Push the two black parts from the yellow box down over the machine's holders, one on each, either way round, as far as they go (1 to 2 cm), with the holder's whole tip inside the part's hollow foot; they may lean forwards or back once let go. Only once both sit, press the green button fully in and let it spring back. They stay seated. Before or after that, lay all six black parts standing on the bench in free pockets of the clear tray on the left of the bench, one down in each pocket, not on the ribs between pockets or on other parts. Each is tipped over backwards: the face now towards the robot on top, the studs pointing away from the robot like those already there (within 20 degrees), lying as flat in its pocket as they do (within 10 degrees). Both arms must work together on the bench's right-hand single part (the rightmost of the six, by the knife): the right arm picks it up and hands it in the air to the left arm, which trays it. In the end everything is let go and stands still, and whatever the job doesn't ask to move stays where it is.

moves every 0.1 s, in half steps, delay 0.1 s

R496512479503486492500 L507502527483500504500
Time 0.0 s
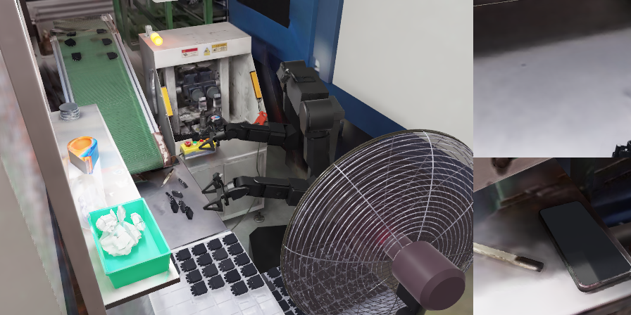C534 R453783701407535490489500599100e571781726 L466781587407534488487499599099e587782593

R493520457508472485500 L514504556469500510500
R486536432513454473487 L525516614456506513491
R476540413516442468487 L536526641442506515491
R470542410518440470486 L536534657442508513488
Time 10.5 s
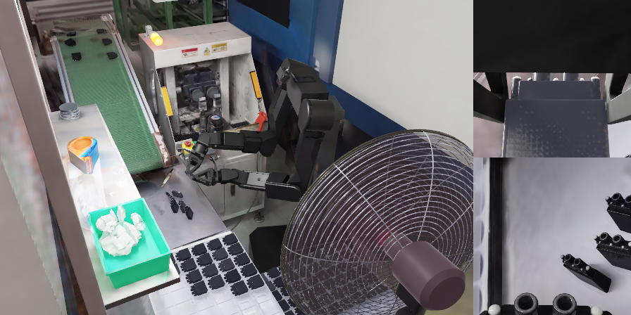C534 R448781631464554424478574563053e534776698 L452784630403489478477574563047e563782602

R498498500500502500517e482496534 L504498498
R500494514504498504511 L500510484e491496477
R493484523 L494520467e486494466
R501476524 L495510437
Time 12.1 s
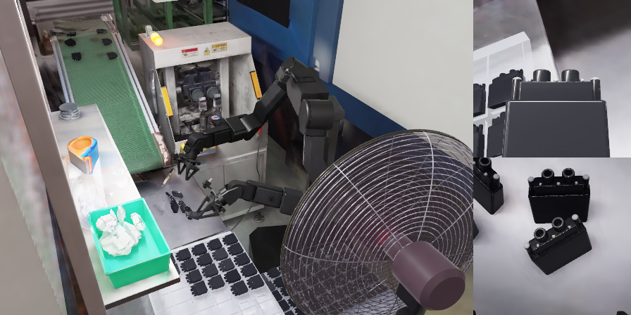C534 R438797646464587467437504578063e509761718 L465778558420547462474530592047e577770561

R483534490 L522446360540476484490
R492518485 L521452355534476484490
R495508493 L521466355534474482490
R496504498 L509504388526480487490
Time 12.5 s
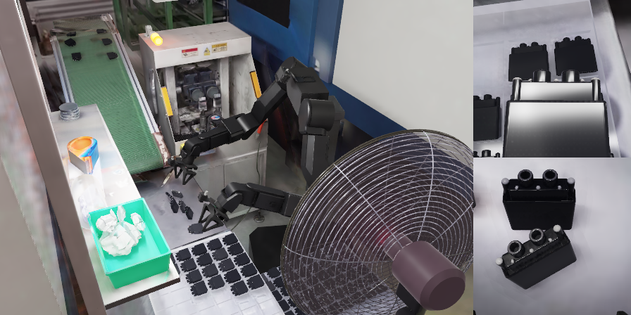C534 R435802645465589471437500577063e506759716 L469770533433568470464507593047e576763551

R498504500 L497532419515486494490
R498504498 L494560461511492493490
R498504498 L490560479504496496490
R498504500 L491540495
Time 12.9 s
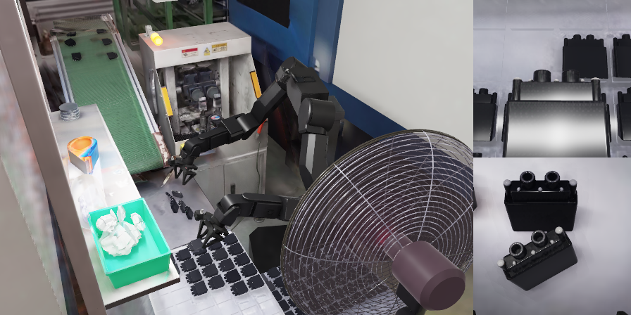C534 R435802645464589471436500577063e506759716 L469774518439574470457501590047e573759546

L493530505
L493518511
L494512513
L494508513
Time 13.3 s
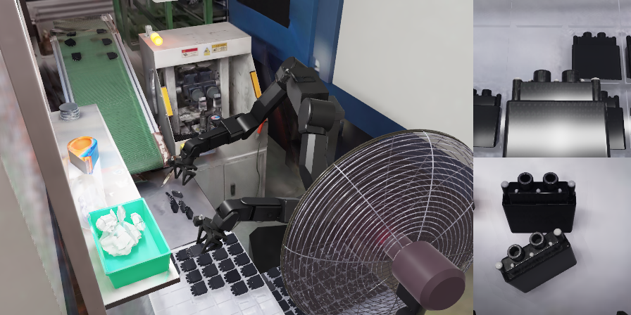C534 R434802645464589471437500577063e506758716 L469778517440574470457501590047e573759546

L494506513
L494506513
L494506513
L495506509
L498502504
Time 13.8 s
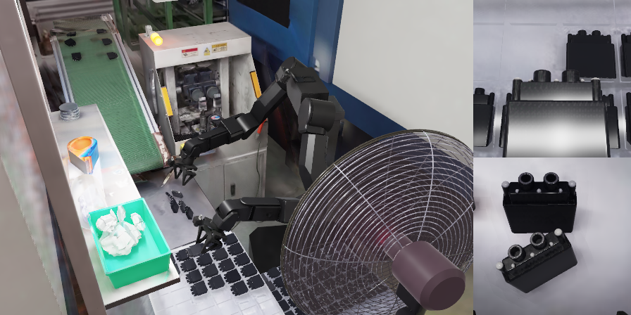C534 R434802645464589471437500578063e506758716 L468779518440574471457500590047e572760547

hold
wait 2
R510482515 L486520484
R521466531 L469542468
R531450562495504511500 L459566453
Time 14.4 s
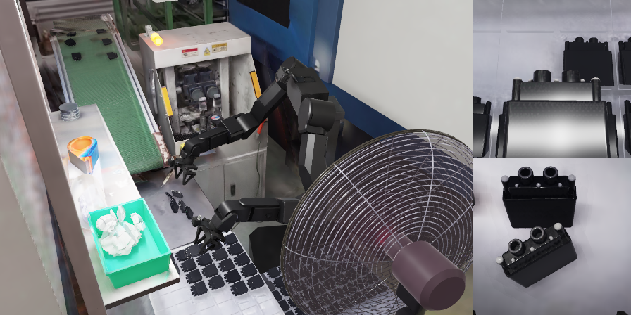C534 R435800646465589472437500578063e507759718 L466780517438573471458500591047e570759547

R542454587490512517500 L458580447503500494490
R551472617485520524500 L460584447505500493490
R544474624482526534500 L466584448505498493490
R542472626482528536505 L478574459503496494490
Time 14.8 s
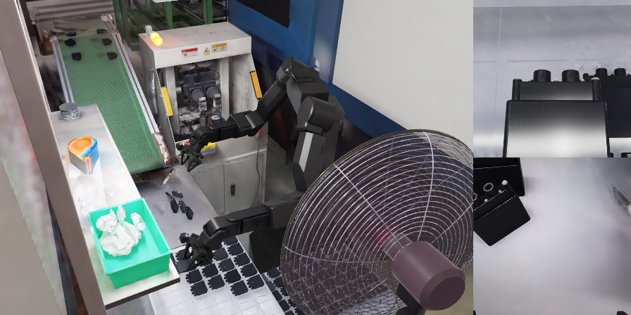C534 R440792663449581469446498584063e518763733 L455792508437572473460499592047e560756546

R542472622482526534505 L491570475503496494490
R538474607485522528505 L501556492503498494490
R535478597487520525500 L502540498503498494490
R526484567492516517500 L500518498
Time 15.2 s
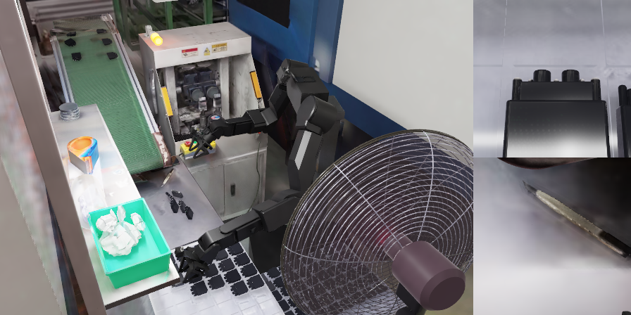C534 R446787685428563471462499592068e537768748 L452802504438574473458499591047e553754546

R523492549495510509500 L500504498
R514494522497504506500
R510498515e522504503
R511500507
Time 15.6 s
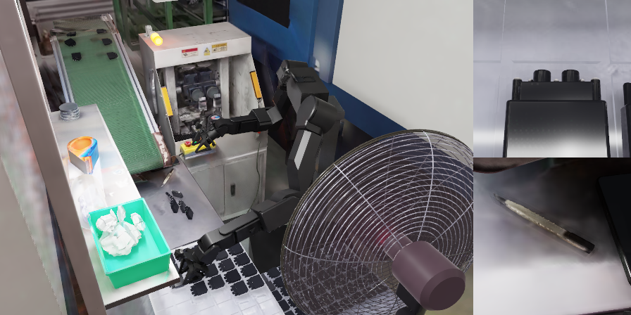C534 R447785692422557474468500595069e545768752 L452804504439574473458499591047e552753546

R511502507
R512502503
R510502503
R508502503
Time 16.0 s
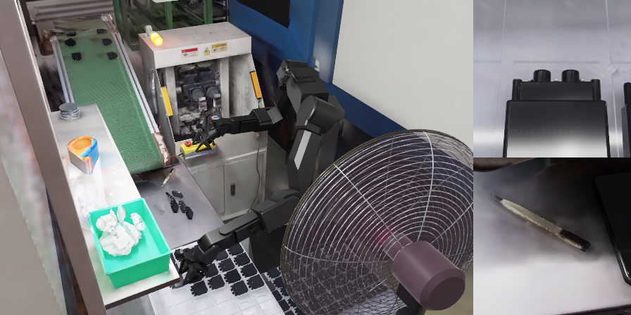C534 R448785693422557474468500595069e546768752 L452804504439574472458499591047e552753546

R504500500
hold
hold
hold
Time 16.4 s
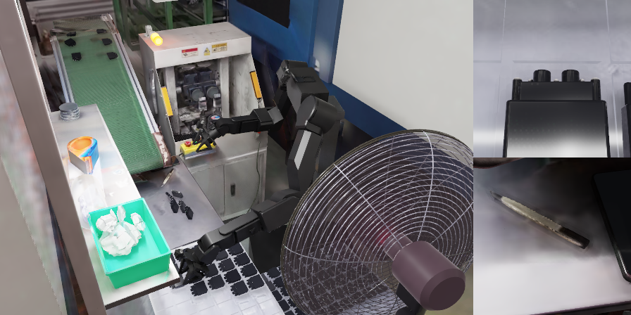C534 R449785693422557474468499595069e547768753 L452804504439574472458499591047e552753546

hold
L500500500500500500514
hold
L500500500500500500505
hold
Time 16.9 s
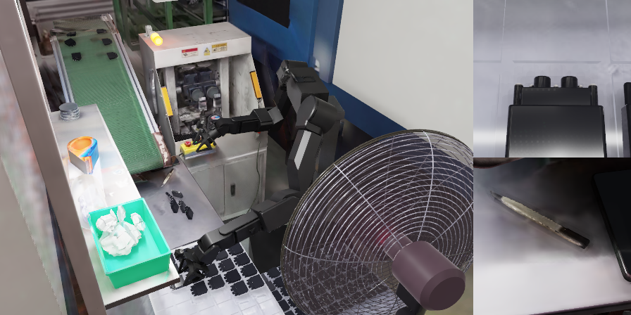C534 R449785693422557474468499595069e547768752 L452804504439574472458499591058e552753546

L500498498
hold
L500490496
L502484496
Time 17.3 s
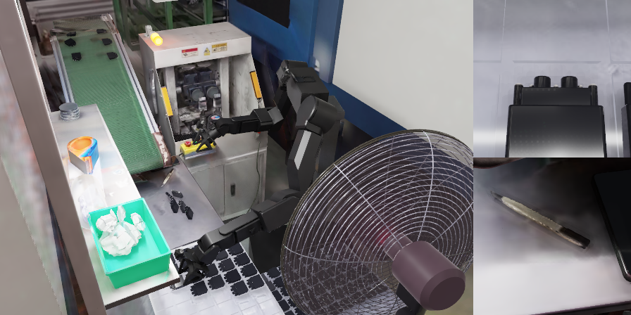C534 R449785693422557474468499595069e547769752 L452804504439574473458499591054e552753546

L500474496498500500510
L505470493498500502510
L504454498500500502506
L505440507
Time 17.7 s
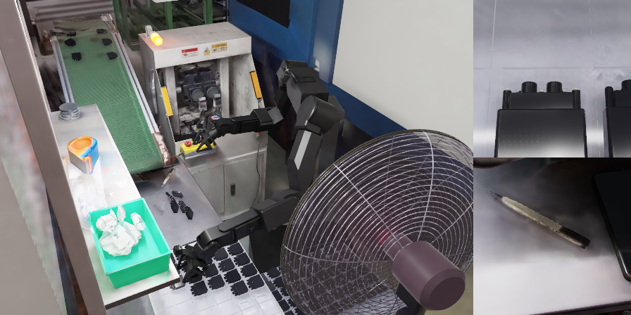C534 R449785693422557474468499595069e547769752 L452801506440575474459499591063e553754546

L506428535497504510500
L511428564496508516500
L526464604496516516500
L528486628496520520500
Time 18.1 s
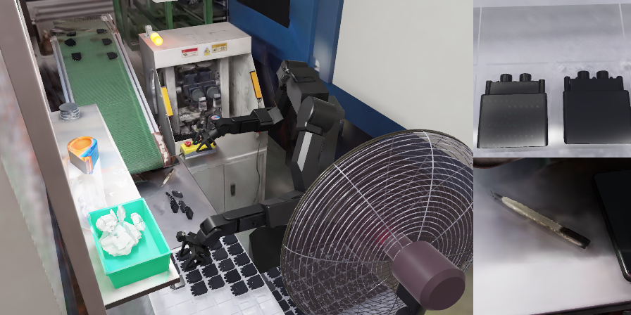C534 R449785693422557474468499595069e547769752 L454790514436573474462500592063e560758548

L529504650500522520506
L533504649500520518506
L532496639498518518506
L530494638498520520500
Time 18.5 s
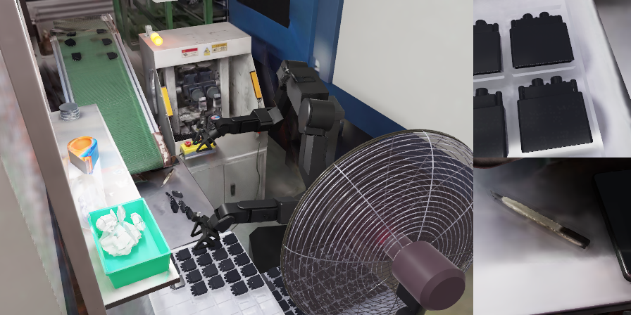C534 R449785693422557474468499595069e547769752 L461792540426564482474498597068e574767557

L532502647498522518500
L537508647498522516500
L536506645500520516505
L536504643500520516505
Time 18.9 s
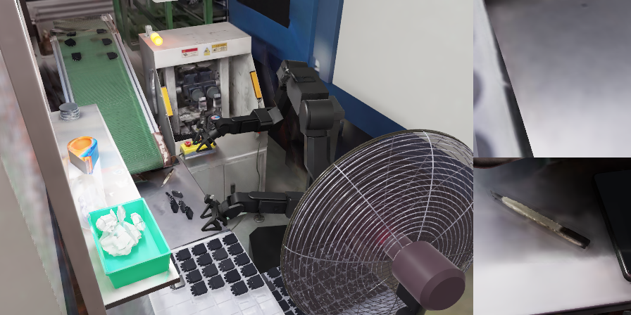C534 R449785693422557474468499595069e547769752 L467793568416554491488499599071e584773567

L536506645500520516505
L538508643500520516500
L516520621503516512500
L495532596503512508500
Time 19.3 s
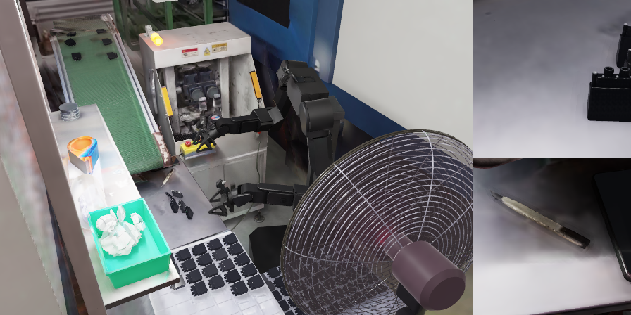C534 R449785693422557474468499595069e547769752 L473794595410543501502500600075e591777578

L466540548500506504500
L449550520
L452536499
L468526498
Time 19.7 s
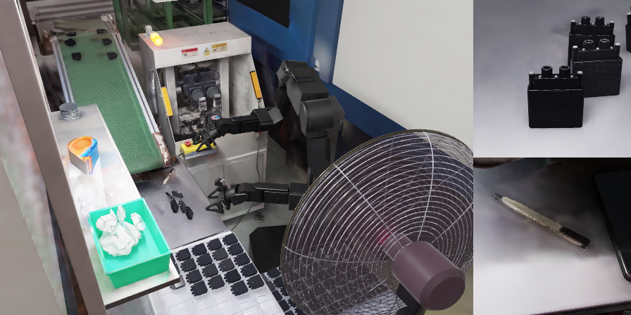C534 R449785693422557474468499595069e547769752 L467801605409540505505500600076e587779583

L488516501
L494508501
L494498501
L494498501
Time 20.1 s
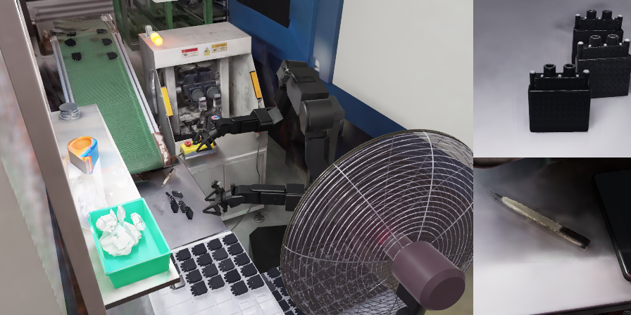C534 R449785693422557474468499595069e547769752 L465804605409541505505500600076e584780583

L496500500
hold
hold
hold
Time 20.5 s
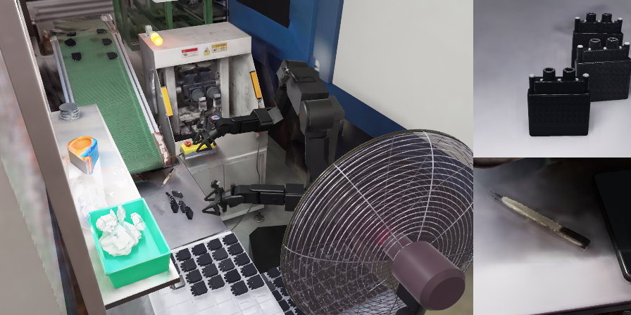C534 R449785693422557474468499595069e547769752 L465804605409541505505500600076e583780584

hold
L481514504
L461528506
L445544510
L443552510
L449556504
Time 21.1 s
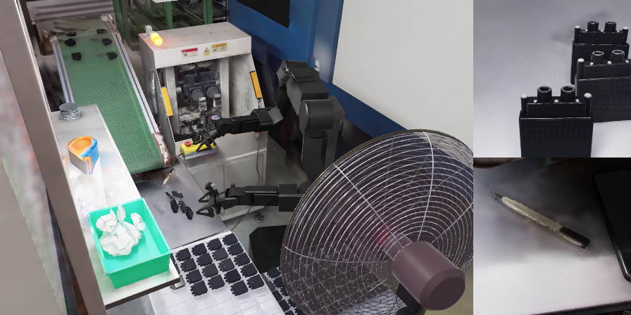C534 R449785693422557474468499595069e547769752 L456808606408539505505500600076e575780585

L455552503
L470538501
L482526500
L496514500500498498480
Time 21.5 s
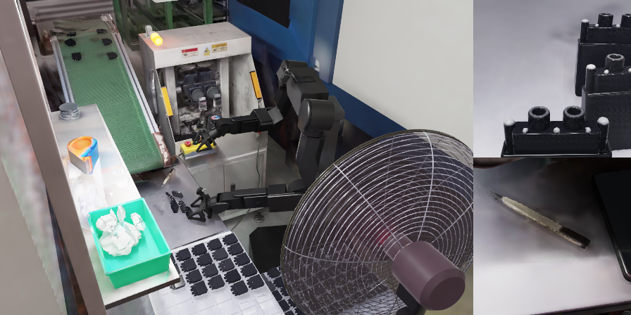C534 R449785693422557474468499595069e547769752 L448815607409540505505500600076e566780587

L500508500500498498480
L502502502500500500470
L502502500500500500483
L502502498500498500490
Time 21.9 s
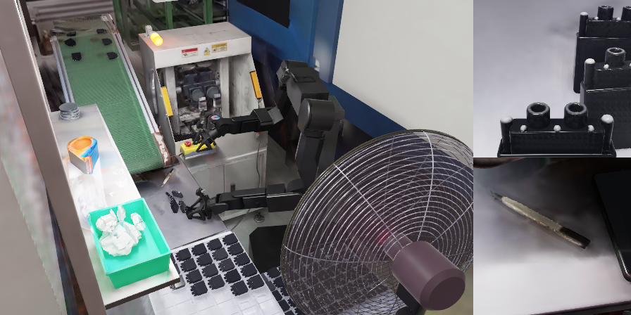C534 R449785693422557474468499595069e547769752 L448816607409541505505499600048e565780588

L502502496500498500490
L506474499500500500490
L510446499
L522410484500498500490
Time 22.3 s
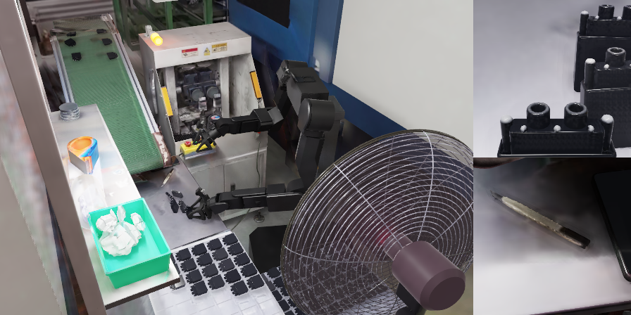C534 R449785693422557474468499595069e547769752 L448814607409542505505499600047e566780587

L532398469500496498490
L552404430503492490490
L569420387502488482490
L580430364498486480490
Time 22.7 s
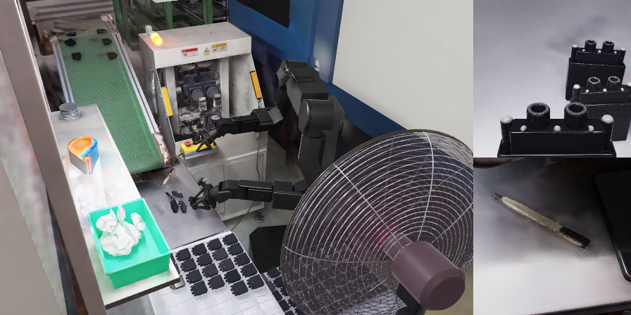C534 R449785693422557474468499595069e547769752 L455800603414551505503495600047e572780584

L583434371501486476490
L581438376503486476490
L579440376501486478490
L583454371499486474490e550466435
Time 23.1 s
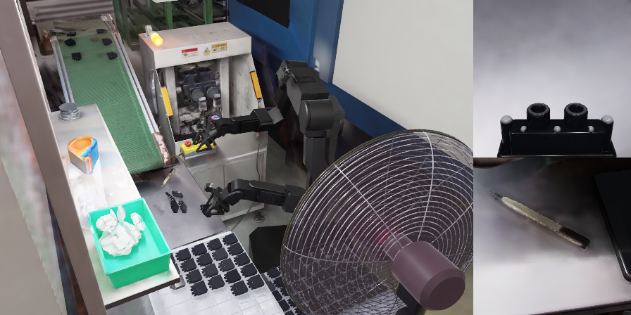C534 R449785693422557474468499595069e547769752 L471791581427568501493492599047e582775571

L585460373501486472490e550460435
L585468373501484474490
L587474369497486471490
L591482370499486470490
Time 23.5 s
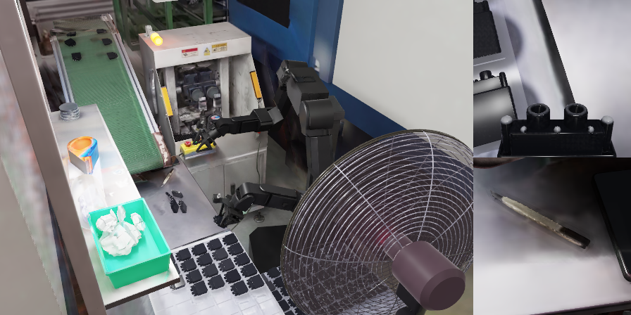C534 R449785693422557474468499595069e547769752 L488786558443582499483490598047e591768559

L588484367499484470490e553412407
L590490367502484466490e551396403
L597490360496486461490
L590486363500484466490
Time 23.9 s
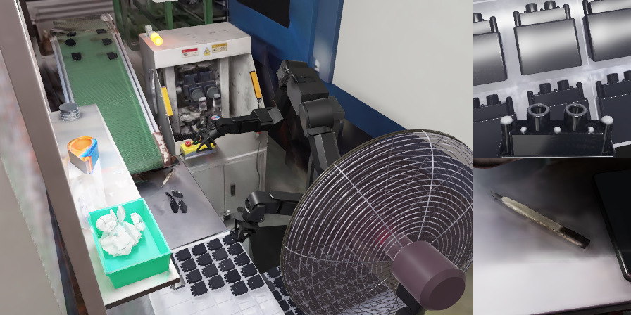C534 R449785693422557474468499595069e547769752 L505784535463593498473492596047e600752543

L591490374504484466490e534392435
L591494370502484466490e526380433
L592490362496486461490
L556512396499486474490
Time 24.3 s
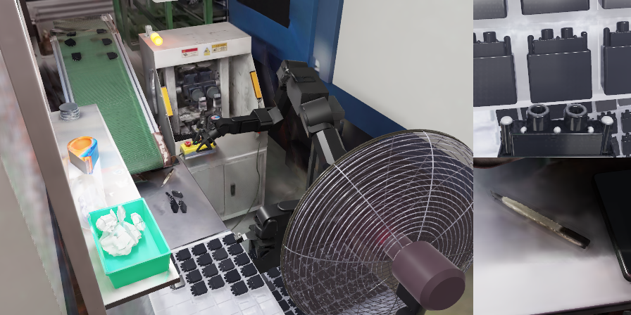C534 R449785693422557474468499595069e547769752 L522783513486599499464496593047e606734532

L531538425500490484490e477444469
L509550459501494490490e471454473
L504544468495500489490
L490522481
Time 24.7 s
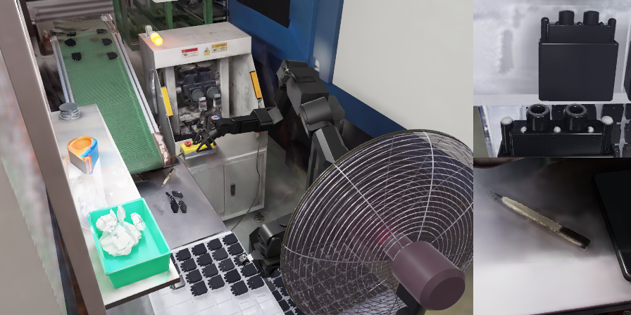C534 R449785693422557474468499595069e547769752 L528791501496600500458498591047e603725526

L493514491e480476486
L497504492e487472486
L505494489497502494490
L500486486
